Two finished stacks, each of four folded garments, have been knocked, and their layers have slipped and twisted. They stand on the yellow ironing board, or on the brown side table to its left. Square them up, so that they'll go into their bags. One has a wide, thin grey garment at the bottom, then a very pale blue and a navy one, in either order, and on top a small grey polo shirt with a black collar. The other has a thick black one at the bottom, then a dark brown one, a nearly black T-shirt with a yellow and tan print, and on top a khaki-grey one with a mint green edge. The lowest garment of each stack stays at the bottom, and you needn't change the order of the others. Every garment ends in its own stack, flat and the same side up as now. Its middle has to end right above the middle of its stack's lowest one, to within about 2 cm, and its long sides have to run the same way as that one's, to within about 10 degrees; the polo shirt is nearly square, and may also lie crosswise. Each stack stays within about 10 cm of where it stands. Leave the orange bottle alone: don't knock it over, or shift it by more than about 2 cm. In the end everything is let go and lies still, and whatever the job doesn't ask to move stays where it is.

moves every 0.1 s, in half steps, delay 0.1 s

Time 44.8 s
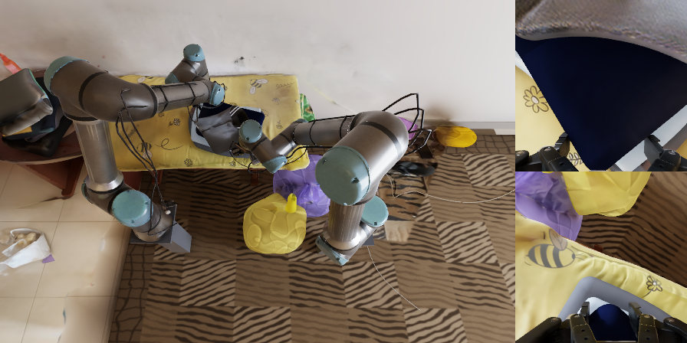C565 R489765398492595529408505461051 L440767462500600501421501439087

R505492526501478504500 L465498479498476501500
R503492526501478504500 L465498479498478501500
R503492524501478504500 L465498479499478498500
R500494523501480502500 L469500480499480498500
R500494521501482502500 L474500483499482498500
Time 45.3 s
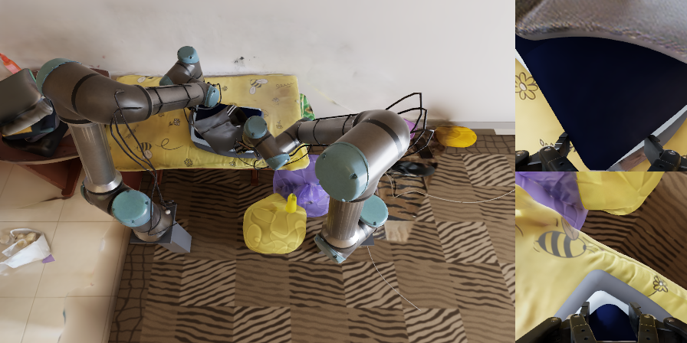C565 R490765401489595528413504450051 L434766459500600501429501430087

R501498516501486502500 L482502487499488498500
R500500513501490502500 L488506489499490498500
R498502509501494502500 L494508493
R498506507 L499510496
R503504495 L498506501
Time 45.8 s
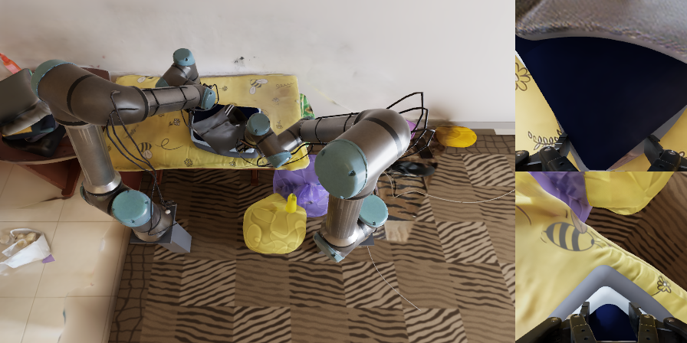C565 R491765403487595527417504445051 L431767457500600501434501425087

R509502487 L497506503
R512500478 L495504506
R519498472 L493504506
R517480472502500499500 L490484509
R516462477 L489466512
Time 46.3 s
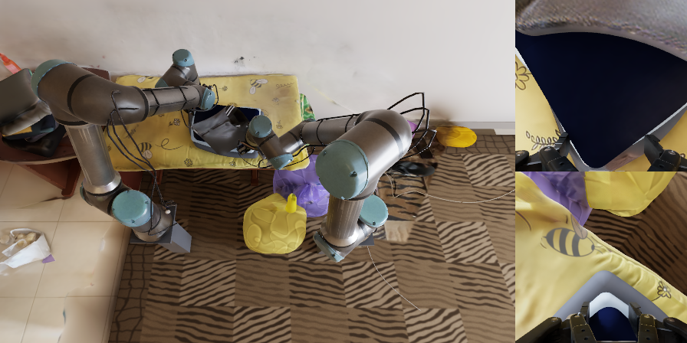C565 R492766401486595527417504444051 L431768456501600501434501425087

R511426482 L489428512
R509394487 L491394511
R506370492 L493368510
R503352495 L494352508
R503382497 L495382506
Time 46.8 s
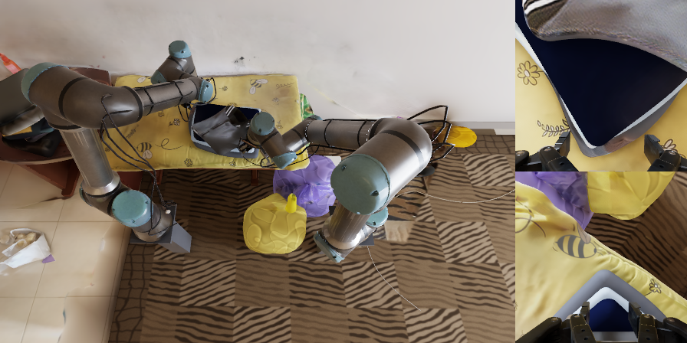C565 R494752398486595527417504444051 L429755458501600501434501425087

R501416498 L497416505
R501450498 L497450503
R500474500 L499472502
R500486500 L499486504
R500492500 L499492504
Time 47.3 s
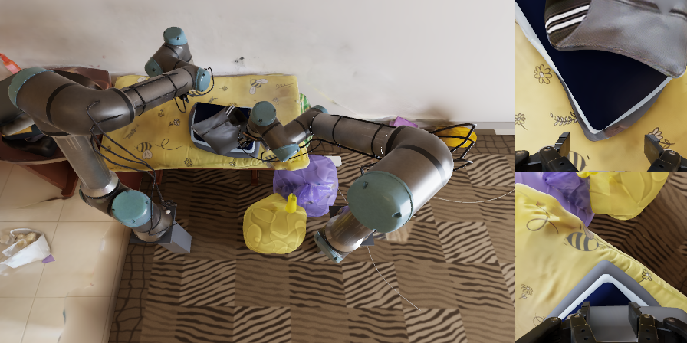C565 R494743398486595527417504444051 L429745458501600501434501425087

R500494500 L499494504
L499498502
hold
hold
hold
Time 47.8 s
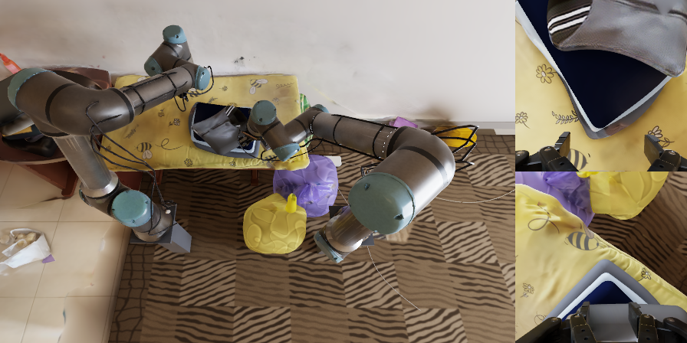C565 R494742398486595528417504444051 L429744458501600501434501425087

hold
R496502507500502500500
R488498524496512501500
R475496551490524503500
R463492582485540504500
R452490612478556504500
R443490640473570506500
R439494662470580505500
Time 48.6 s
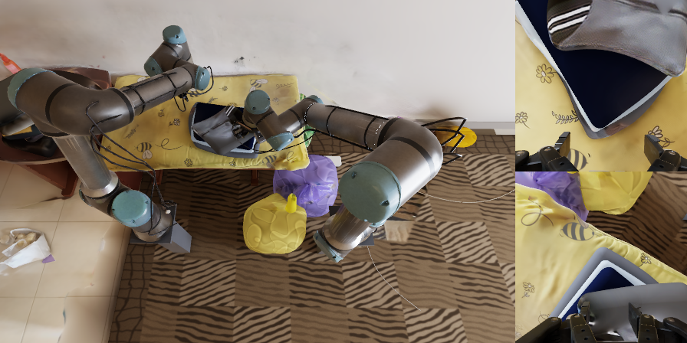C565 R489740409489597524408499460051 L429745458501600501434501425087

R439500676468588503500
R443506683468594503500
R451512681467596501500
R461518672468594499500
R469522659472590498500
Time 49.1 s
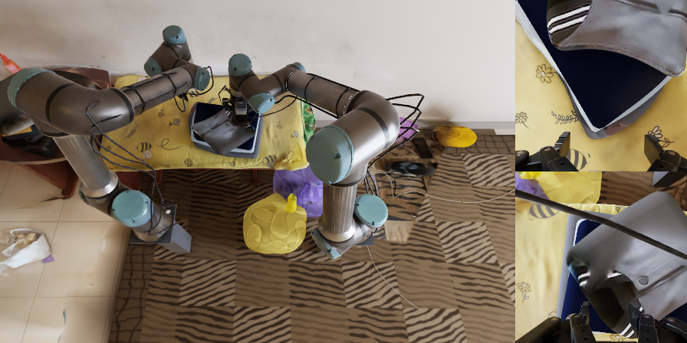C565 R481740432495599512400495501051 L429745458501600501434501425087

R480524637476580497500
R487524612480566495500
R493520581484550496500
R497516553489532497500
R499510532493518498500
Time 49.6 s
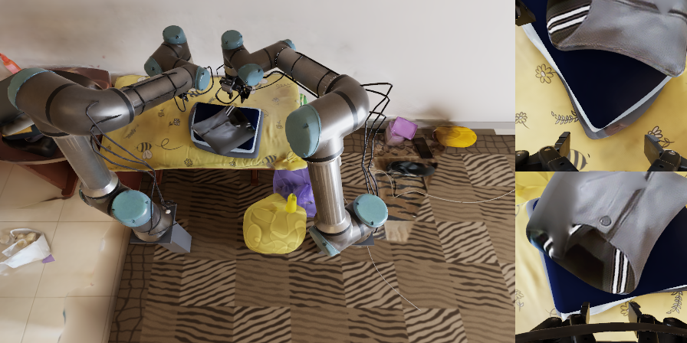C565 R477742452499600502408498539051 L429745458501600501434501425087

R501508516496510499500
R502506508
R501504504
R502504501
R502504501
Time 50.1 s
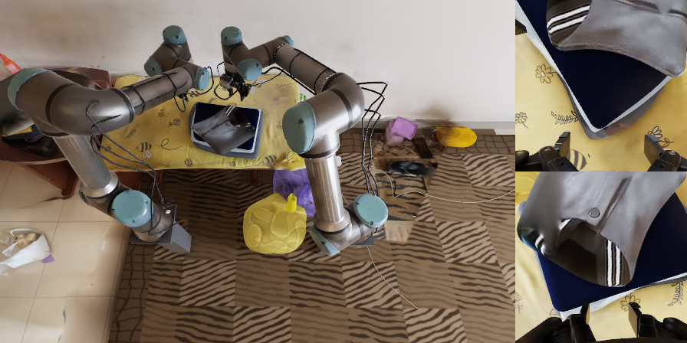C565 R477743454500600500411500545051 L429745458501600501434501425087

hold
L475496470
L424496412
L400498379
L410498393
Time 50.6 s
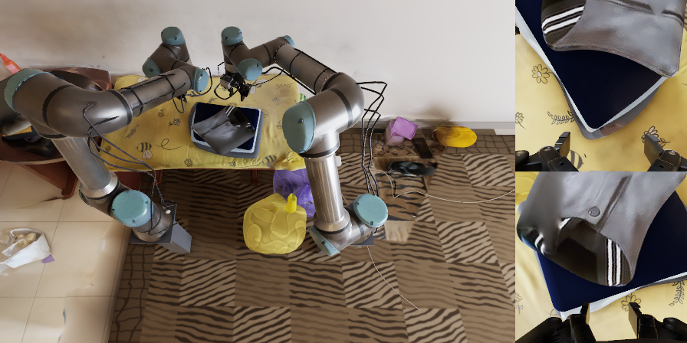C565 R477744455500600499411500545051 L426744455501600501434501425087

L435500421
L463502452
L480502475
L490502488
L494500495
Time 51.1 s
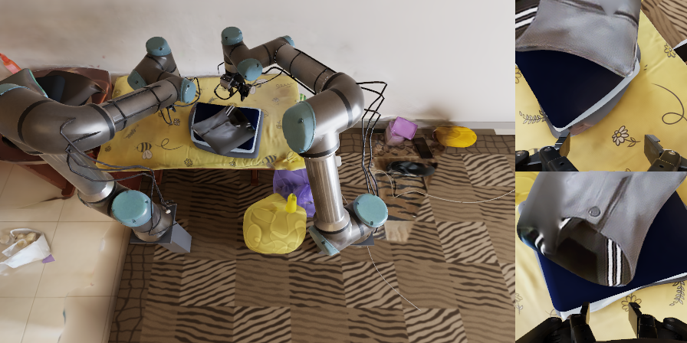C565 R477744455500600499411500545051 L417744443501600501434501425087

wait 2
L503500503
L503500503
L503500503
L503500503
hold
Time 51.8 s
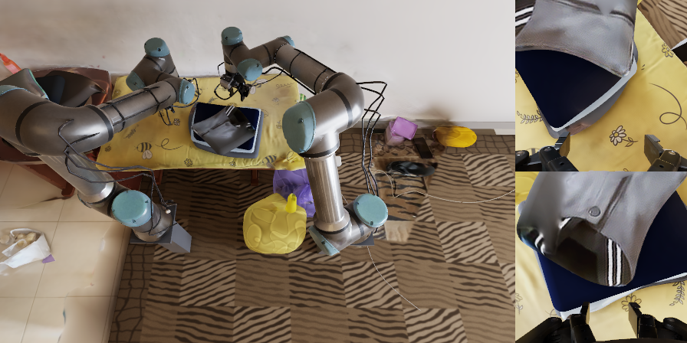C565 R478744455500600499411500545051 L416744443501600501434501425087

hold
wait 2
L510498491500506500500
L535496471500524500500
L573494437500548500500
L609492395500578500500
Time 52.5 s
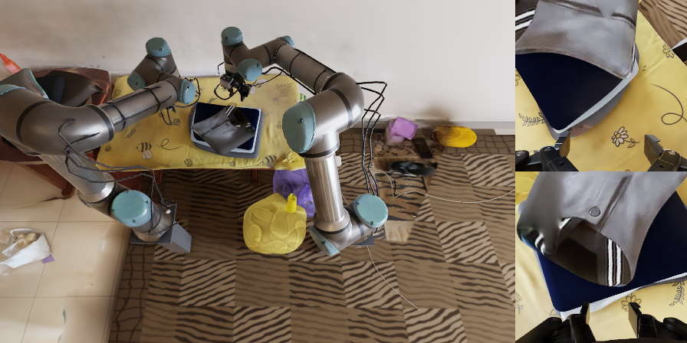C565 R477744455500600499411500545051 L418744442501600501432501427087

L639492355501604502500
L653492320501626502500
L652496293501642502500
L636502281501648502500
L614508283501648502500
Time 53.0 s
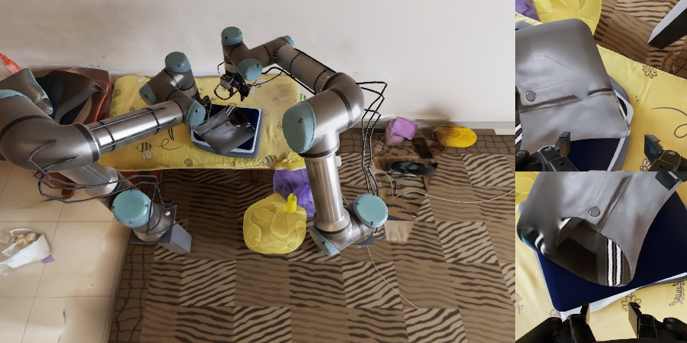C565 R477744455500600499411500545051 L439743421501600501404501472087

L587512299501636502500
L562516328501618502500
L539514370501588502500
L521510415500558500500
L509508452500534500500
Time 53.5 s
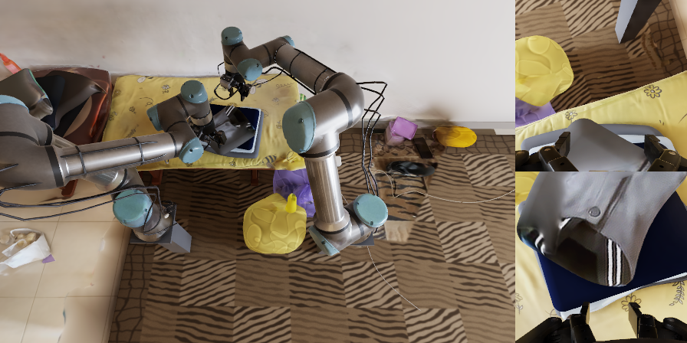C565 R477744455500600499411500545051 L452744393500600500407500537087

L503504474500518500500
L499504488500508500500
L498502494
L497502497
hold
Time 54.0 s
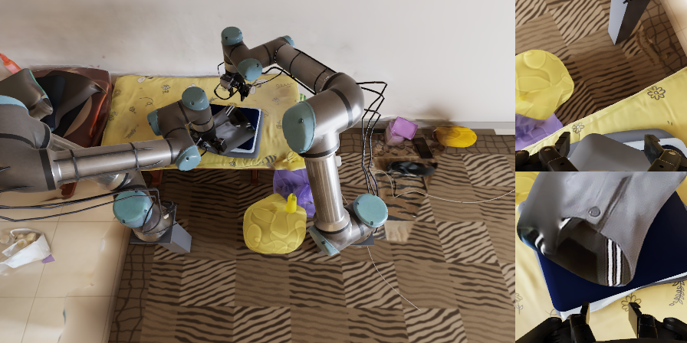C565 R477744455500600499411500545051 L453745389501600500412500547087

hold
hold
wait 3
R500512500502500499537 L500512500
R500524500502500499537 L500524500
R500536500502500499537 L499536498499502502500
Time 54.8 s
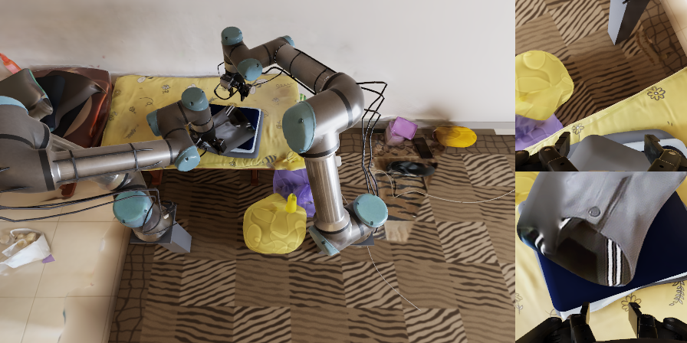C565 R477744455500600499411500545051 L453745388501600500412500547087

R499538498500500500537 L499536498
R499544498500500500529 L499540498
R499548498500500500514 L499542498
R499550498 L499546498
R499542498 L499536498
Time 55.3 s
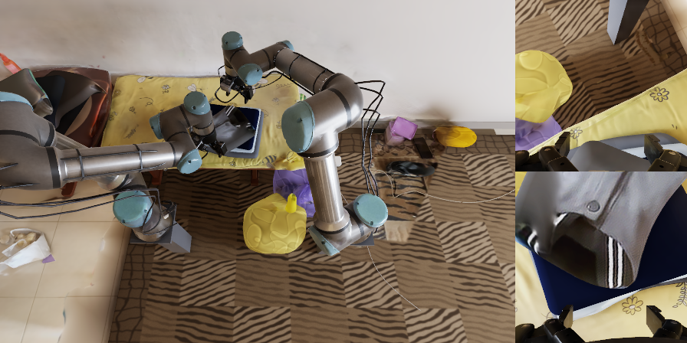C565 R477749455499600500411499545087 L453750388500600500412500548087

R499544498 L499538498
R499546498 L500540500
R499550498 L500544500
R499542498 L500536500
R501540498 L500534500
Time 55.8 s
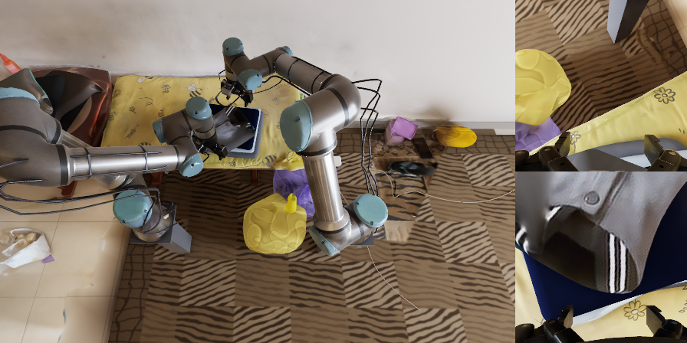C565 R477754455499600501411499545088 L453756388500600500412500548087

R501538498 L501534502
R498534494 L501528504
R498530492 L504524505
R493524483 L508516514
R488518474 L513510523
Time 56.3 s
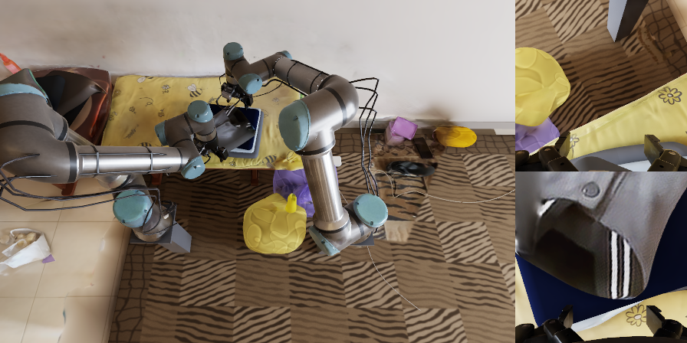C565 R477759454499600501411499545088 L453761389500600500412500548087

R484512467 L515504531
R482508461 L521500537
R485504469 L517498530
R489500478 L513498521
R494496487 L506494515
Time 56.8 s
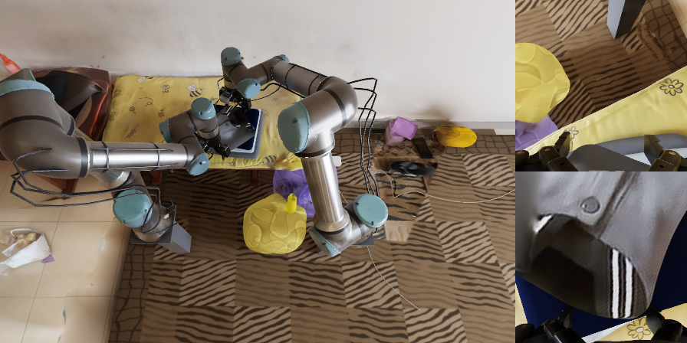C565 R475761450500600500411500545088 L455762393499600500412500548087

R500492494500502500500 L501490510499504498500
R503488495500506500500 L495486510499506498500
R505486496498510501500 L489482512501510498500
R505490496498510501500 L489484512502510499500
R505494496498510501500 L491486511502510499500
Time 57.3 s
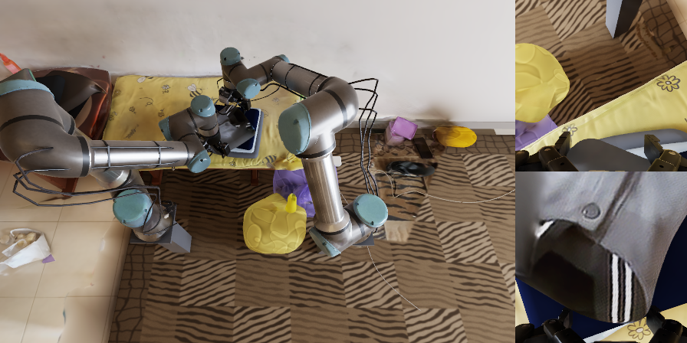C565 R475760449500600500412500547088 L455761394500600499413500550087

R508496498498514501500 L486490517502514499500
R510498499500520500500 L481492520500520500500
R514500498500524500500 L476492524500524500500
R516500499500528500500 L471494527500528500500
R518500499500530500500 L471494529502530499500
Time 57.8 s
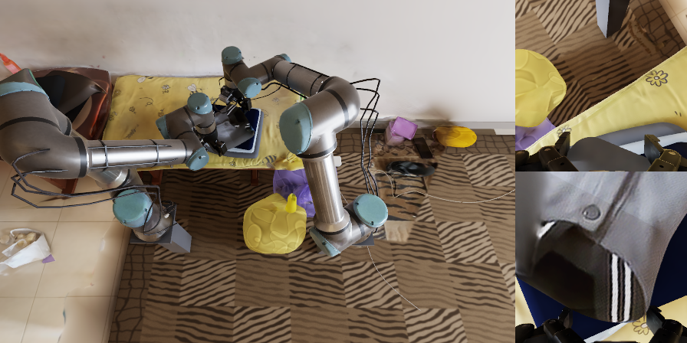C565 R477759449500600500416500554088 L452760396499600500418500557087

R518500499501530502500 L470496532502530499500
R520500498501530502500 L472496533502530499500
R520500496501530502500 L473496535502530499500
R520500496500530500500 L473498537499530498500
R518500497498530501500 L473498537499530498500
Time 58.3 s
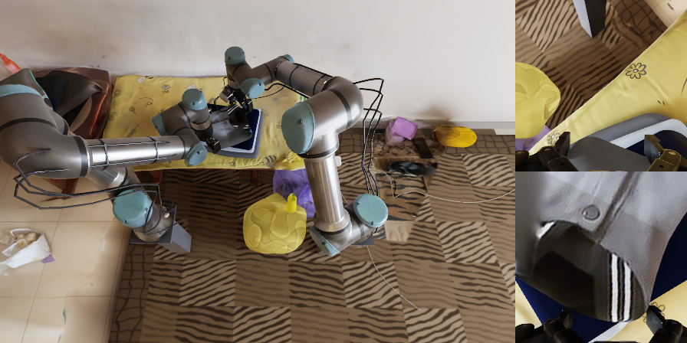C565 R479759449500600501425499566088 L447759400499600500427500569087

R517500495498530501500 L476498538499530498500
R517500495500530500500 L476498538500530500500
R519502494500530500500 L478498538500530500500
R519502492500530500500 L478498540502530499500
R517500493500530500500 L480498539502530499500
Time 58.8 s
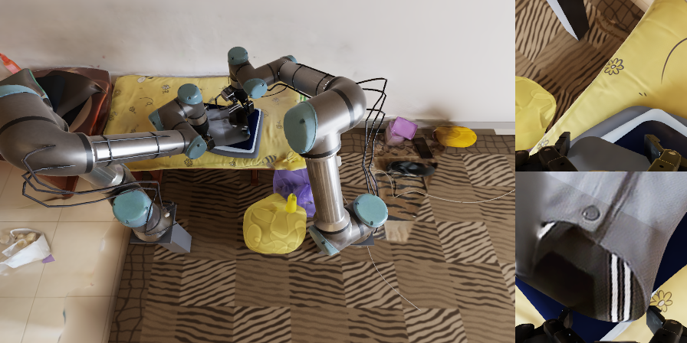C565 R482759449500600500436500577088 L443759406500600500439500579087

R517500493500530500500 L481498541500530500500
R517500493500530500500 L483496542500530500500
R517500493501530502500 L483496542499532498500
R516500491501530502500 L486496544500532500500
R516500491499530502500 L486498544501532498500
